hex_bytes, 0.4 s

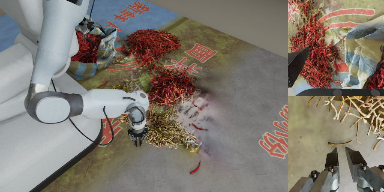R -28 976 611, 1 100 -4, 100 0 7, 14. L -277 788 1256, 58 81 -1, -81 58 -13, 101. Camera 990, 0 72 70, 100 0 0

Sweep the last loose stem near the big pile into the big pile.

7957FE814800800800DBA800800800800800800001
